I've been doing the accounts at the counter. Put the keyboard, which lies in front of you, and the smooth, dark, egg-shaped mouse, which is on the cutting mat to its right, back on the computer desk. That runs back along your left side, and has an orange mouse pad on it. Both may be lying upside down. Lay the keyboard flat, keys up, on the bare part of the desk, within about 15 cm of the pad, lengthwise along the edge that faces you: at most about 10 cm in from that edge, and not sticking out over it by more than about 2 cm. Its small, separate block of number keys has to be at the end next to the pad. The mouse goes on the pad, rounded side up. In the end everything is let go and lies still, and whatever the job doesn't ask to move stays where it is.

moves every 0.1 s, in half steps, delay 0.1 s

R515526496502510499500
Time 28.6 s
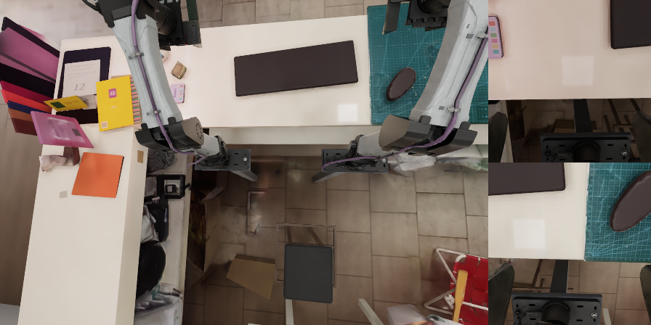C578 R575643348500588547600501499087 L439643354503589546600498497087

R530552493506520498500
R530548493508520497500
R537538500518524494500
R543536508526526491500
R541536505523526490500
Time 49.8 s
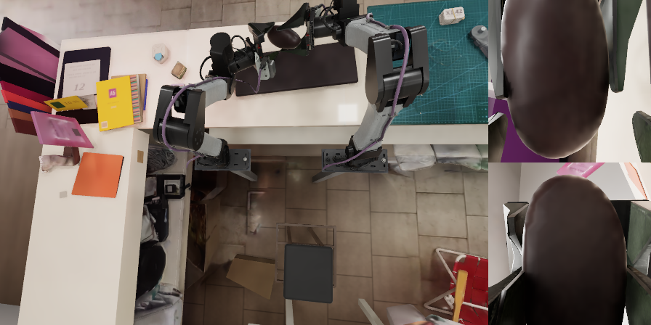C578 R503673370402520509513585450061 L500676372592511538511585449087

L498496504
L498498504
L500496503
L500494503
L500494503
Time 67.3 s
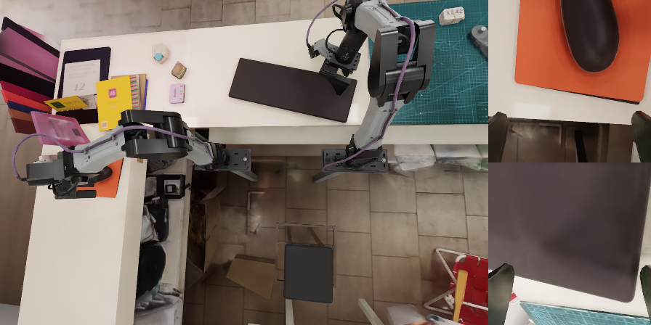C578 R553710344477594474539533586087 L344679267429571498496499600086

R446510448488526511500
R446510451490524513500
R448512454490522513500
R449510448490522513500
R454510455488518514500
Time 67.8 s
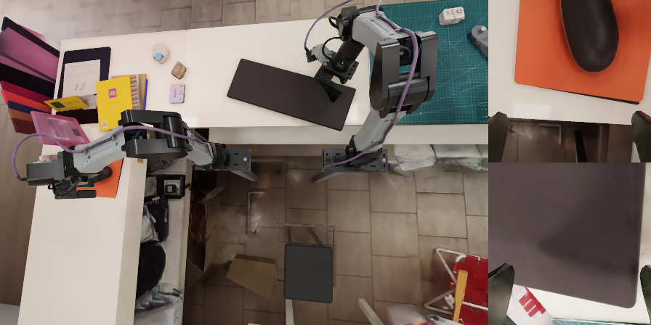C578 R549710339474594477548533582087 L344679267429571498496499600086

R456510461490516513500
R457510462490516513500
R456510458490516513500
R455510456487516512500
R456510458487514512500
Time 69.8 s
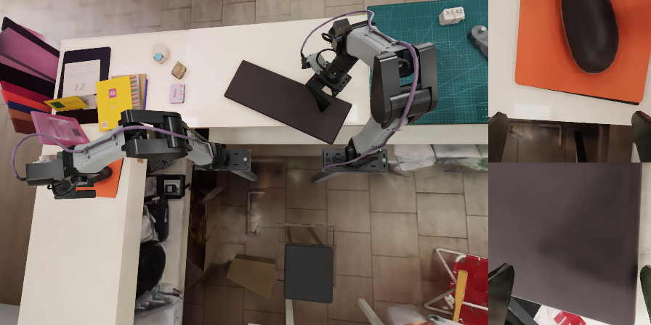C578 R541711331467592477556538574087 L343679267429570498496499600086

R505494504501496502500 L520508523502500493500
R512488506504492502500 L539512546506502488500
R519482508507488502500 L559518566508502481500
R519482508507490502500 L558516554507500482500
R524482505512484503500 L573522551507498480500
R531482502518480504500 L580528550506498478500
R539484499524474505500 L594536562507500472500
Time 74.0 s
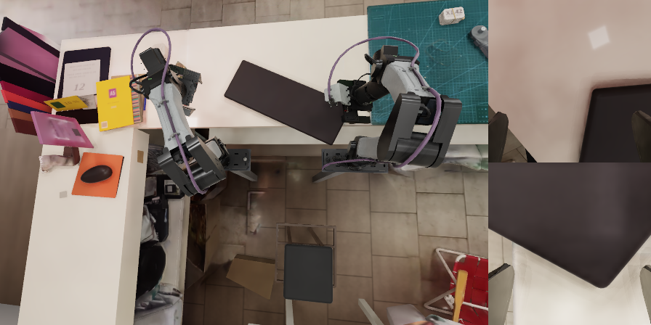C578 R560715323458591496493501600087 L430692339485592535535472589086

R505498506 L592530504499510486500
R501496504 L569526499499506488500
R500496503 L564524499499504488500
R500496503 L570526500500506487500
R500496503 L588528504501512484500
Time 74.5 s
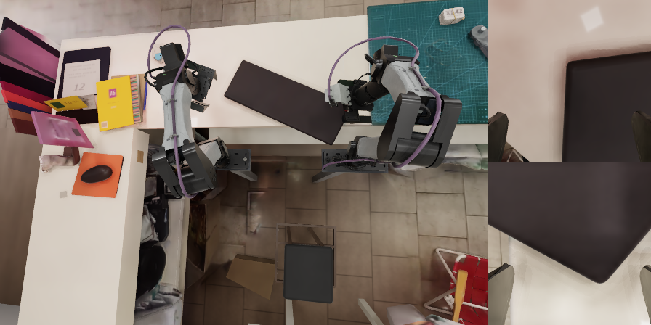C578 R560715324459591496493501600087 L444694343494592539541467585086

R500496503 L564528495498506487500
R500496503 L562532496498504487500
R500496503 L565540497496504488500
R500496503 L574548495496508488500
R500496503 L557544493494504489500
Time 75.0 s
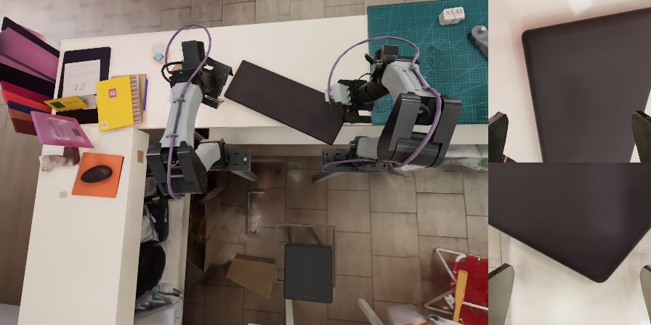C578 R561715324459591496493501600087 L458697346502591542546461580086

L533548491494500492500
L519552488495498494500
L514556485492500496500
L508546481492500496500
L508540484493500498500
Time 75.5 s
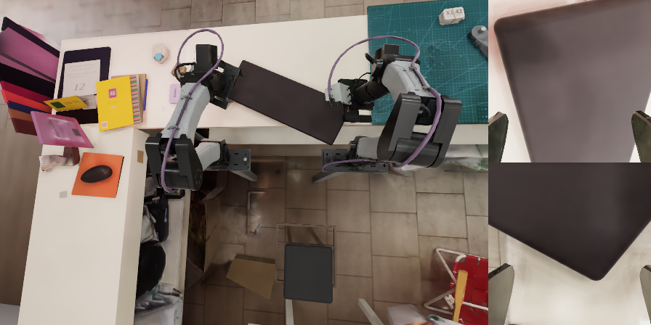C578 R561715324459591497493500600087 L462702347505590543545460580086

L506540481493500498500
L506544478492502499500
L506546475490502500500
L505544476490502500500
L505544476492502499500
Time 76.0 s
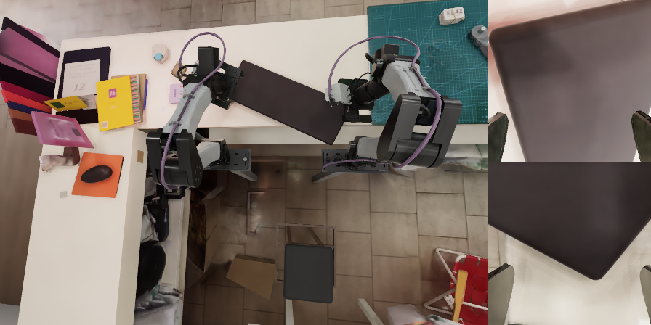C578 R561715324459591497493500600087 L463705348505590544545458579086

L504538475492502499500
L502534473490502497500
L502528473489500498500
L502528473489500498500
L503528470489502498500
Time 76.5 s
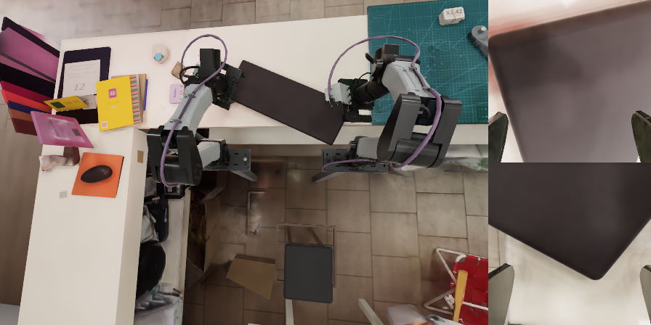C578 R561715324459591497493500600087 L463707348505589545544458579086

L501526472490502500500
L501522474490502500500
L502514483494502499500
L503508490
L503506490
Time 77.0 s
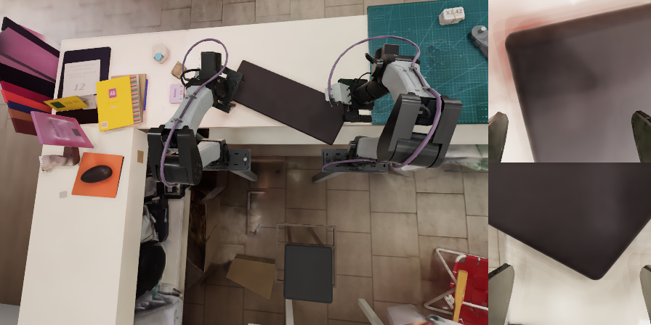C578 R561715324459591497493500600087 L463710345505591541544461581086

L502500496
hold
hold
R484506495498502501500 L504502499498500501500
R470510493 L510506500497500502500
R462512489 L512506509
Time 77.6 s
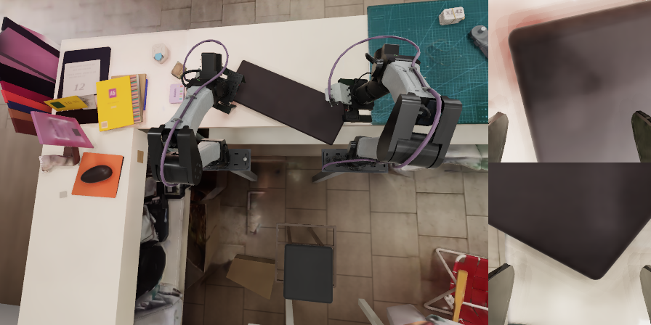C578 R560714324459591497493500600087 L464710345507591541546461580086

R459516485 L509504518
R461518491498512501500 L497496542501500502500
R462516499500518503500 L490488567506506501500
R460514503500522503500 L484480586510512500500
R456516501500524503500 L480476590513518500500
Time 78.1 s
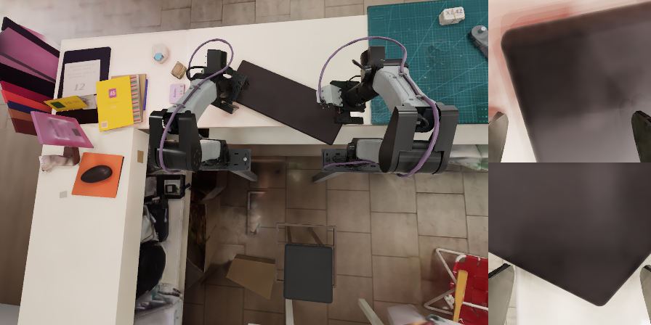C578 R554714323460592497496501600087 L465714348507594534547467582086

R448516501501526504500 L481478582513522500500
R446516501500528507500 L484476582514524499500
R446516501502528509500 L487474582516524498500
R443516500500528510500 L489474583516524498500
R442516499503528510500 L490476580516524498500
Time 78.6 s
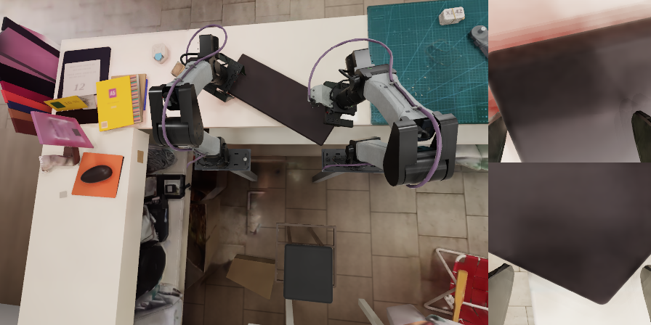C578 R548714321463593501508501600087 L461714357511594531556468576086

R440516497501528512500 L490476577516524498500
R438516494502528513500 L491478574516524498500
R435518493501526514500 L494478572516524498500
R500500500500500500500 L500500500500500500500
R500500500500500500500 L500500500500500500500
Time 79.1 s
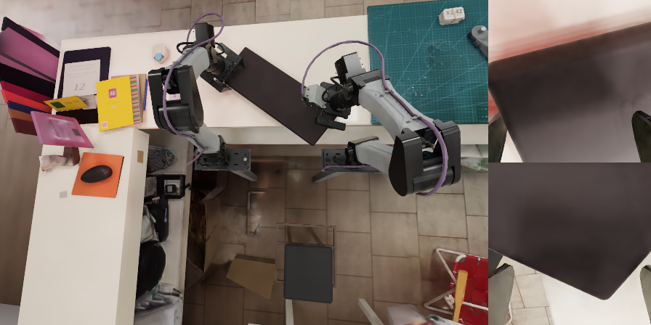C578 R543714320466594505516501599087 L460714365515594531564467569087

R511500504 L499500496
L496500498
R494502505 L496500498
R493500508 L496500498
R493500508 L496500498
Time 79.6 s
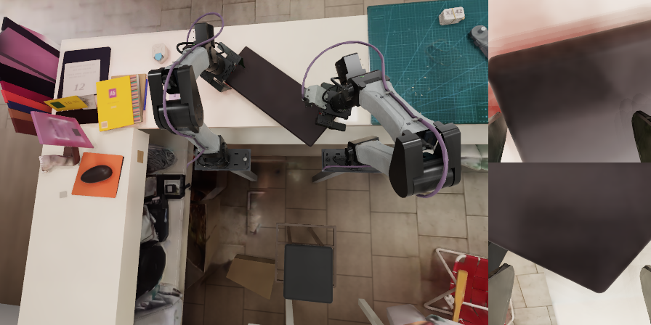C578 R545714319465594504517502598087 L460714364515594531563467570087

R496502508 L496500498
R496502505
R496502505
R498500507
R498500507
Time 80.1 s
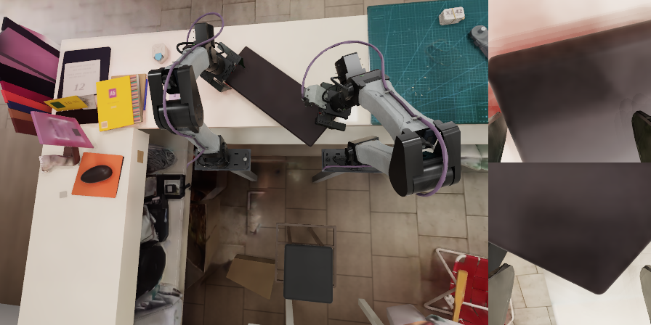C578 R545714319465594503517503599087 L460714364515594531563467570087

R493486510493510500500
R488472514484520499500
R482474513473530498500
R483488498463538497500
R488502484455542496500
R490504480454544495500
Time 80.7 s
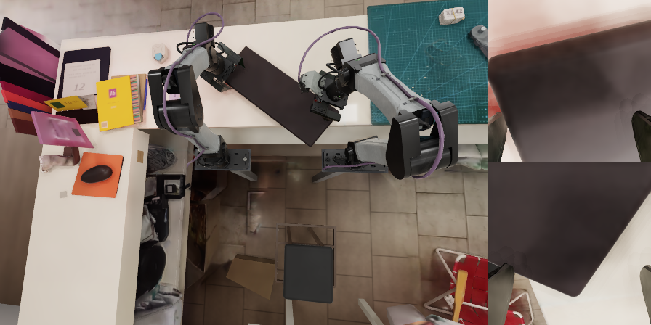C578 R541711326465594499530512595087 L460714364515594531563467570087

R488502484454544495500 L495494494507496500500
R486502485455546493500 L492490486517492500500
R485504484454546495500 L494486485514492499500
R487504482454546495500 L492480496510494500500
R489502471462536496500 L497482520508496501500
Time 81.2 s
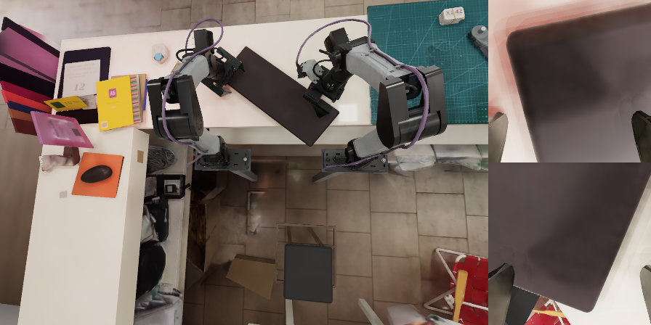C578 R537712329464592487550531581087 L460713360515593534562464570087

R489498461472524496500 L501482524508496501500
R490494450480522497500 L505482534508502501500
R491496447482524496500 L509482543508510501500
R491496442485526496500 L513482550508516501500
R491498444488526497500 L517488550506520501500
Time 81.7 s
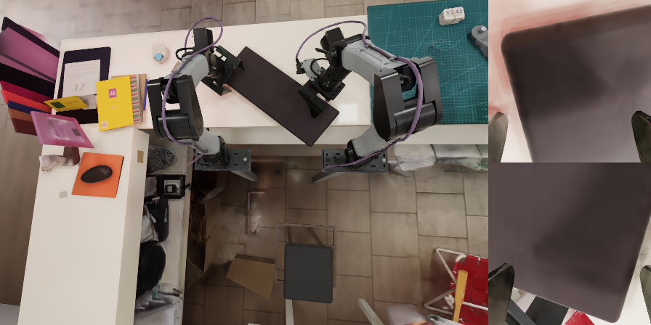C578 R534712326463591484560537571087 L460712363515592536562463569087

R489500446489528498500 L520492540506524501500
R485502444489528498500 L525492544507528500500
R483504440487530500500 L530488550510530497500
R482504439486530501500 L533486555512530496500
R481504442484530502500 L536482558514530495500
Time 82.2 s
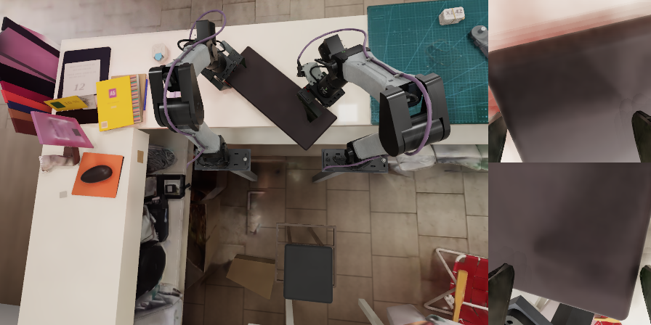C578 R532711321462592491569535564087 L462714366517594529570468564087

R479504446486532501500 L539480559515530494500
R478504447486530501500 L541482559514530492500
R477504450487530502500 L542482556514530492500
R477504452487532502500 L543484555514530492500
R477506455488532504500 L547484553514532492500
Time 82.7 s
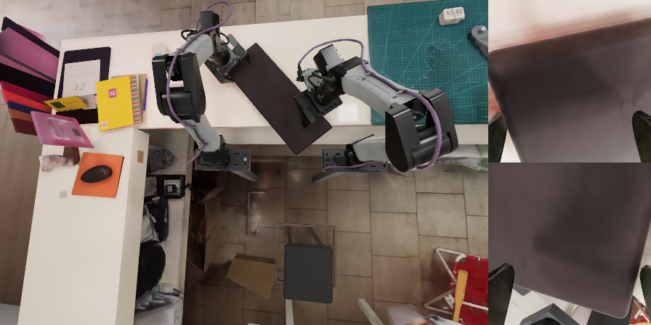C578 R528711316461592494577536553087 L465713371520594527578468554087

R475506456490532503500 L545484551513532490500
R476506461490532503500 L546486548511532492500
R482506469491526502500 L537488540511524492500
R490506480491520502500 L531490532510518493500
R504484489494512502500 L517470522510512493500
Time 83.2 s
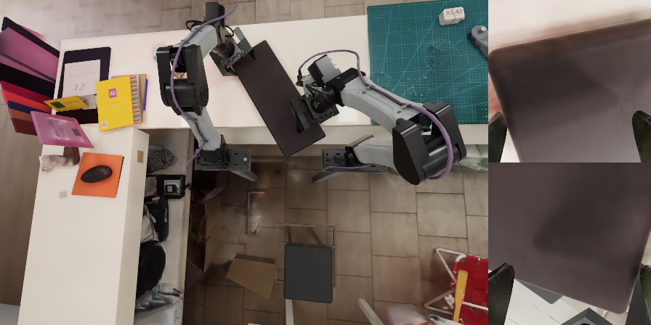C578 R525711311460592497582537543087 L469713375524593526583466544087

R515464494497508502500 L506452518510510493500
R518448487509500496500 L502430513510510493500
R519438478520490490500 L496412508510508493500
R520452470526484485500 L501390502511508494500
R525472466529484479500 L504376495511506494500
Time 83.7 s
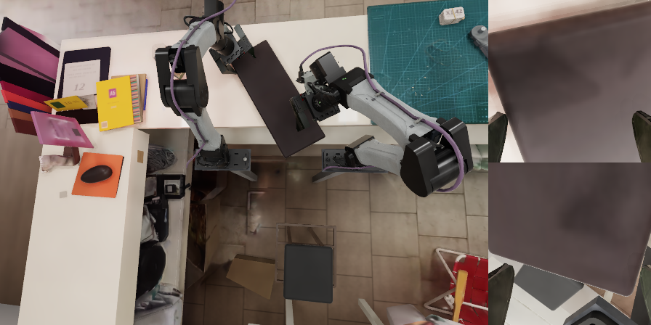C578 R523701310457590503579535550087 L469706374527593525584465542087

R529490476523492478500 L506394491509506496500
R530492483527496480500 L510400483508506497500
R529492489530500483500 L512406479505506496500
R527492490532500486500 L513408480505506496500
R530490490536500488500 L510426490508504497500
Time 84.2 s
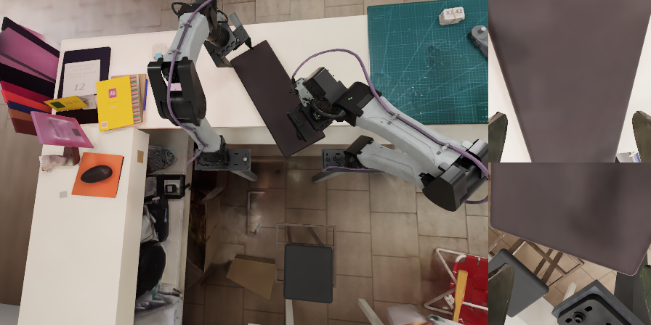C578 R523696304459590514572522566087 L469690372527593526584464541087

R531490492540500490500 L511448494506504498500
R532490493541500495500 L510466497505504496500
R534494499538504497500 L510470503508504497500
R535500507533508498500 L509470508509504496500
R531508512524512495500 L510470510510504497500
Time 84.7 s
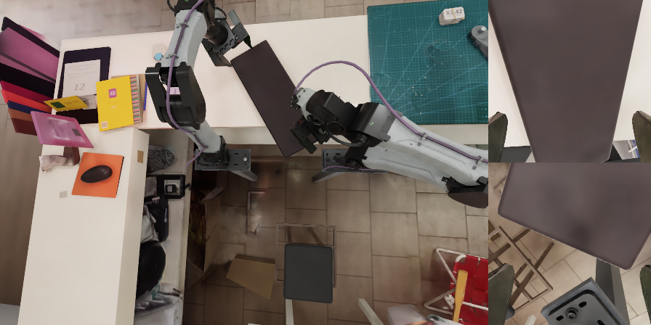C578 R524690299451582529563510577087 L469687370527593525584464541087

R528510514519514496500 L510472510510504497500
R525506516520514500500 L508478507508502497500
R522500513522510503500 L502488503
R521498514524510505500 L501496502
R521502514521510504500
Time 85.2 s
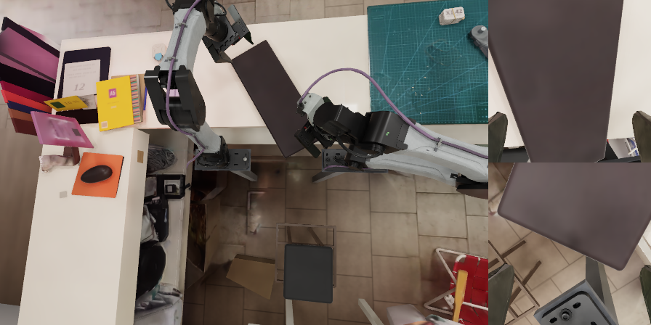C578 R525687298447577535560505580087 L471684371529591529584461538087

R522508519516514501500
R520512520512516499500
R517514522509516496500
R514514519508514497500
R514514519508514497500
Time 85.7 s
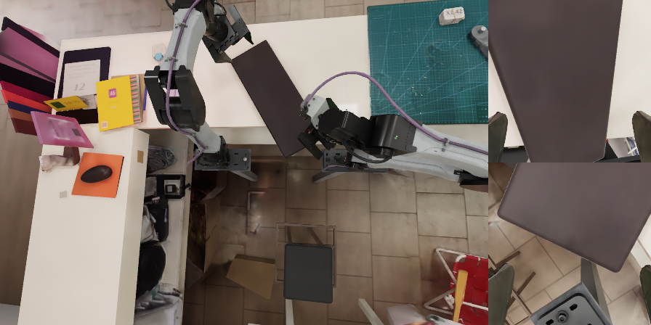C578 R525687298445575538560503580087 L471684371529591529584461538087

R514514519508514497500
R512510516506512498500
R507504512504510499500
R503500508504506499500
R502500506
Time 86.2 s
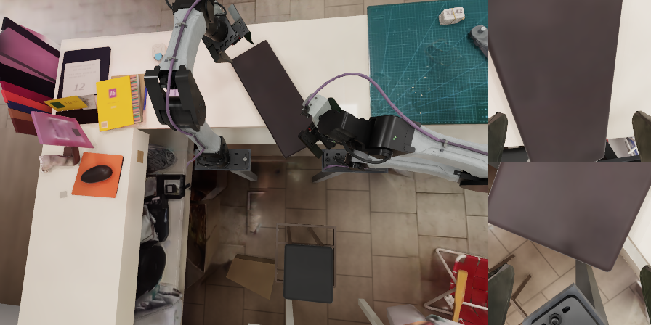C578 R527688300449574543565500576087 L471683371529591529584461538087

hold
hold
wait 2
R495500496508496487500 L492492489499498486500
R490500497514496472500 L485482474499496471500
R486502495521494462500 L481470462500496460500
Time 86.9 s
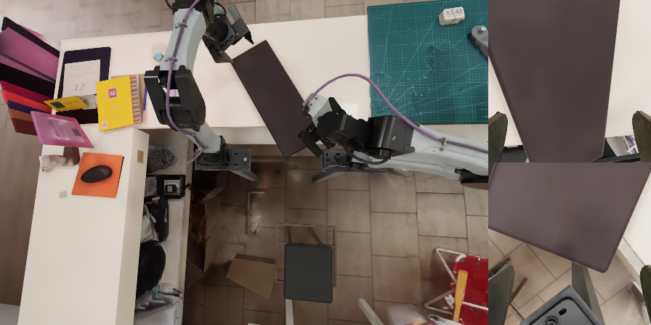C578 R527690299451576544562494579087 L470682371534590529581457539087

R486492501527500460500 L483466450501496454500
R484484502534504465500 L495464446503498450500
R484482502536504468500 L502464446506500448500
R487486500540504470500 L502462449508498447500
R490486497542502469500 L501456452511498447500
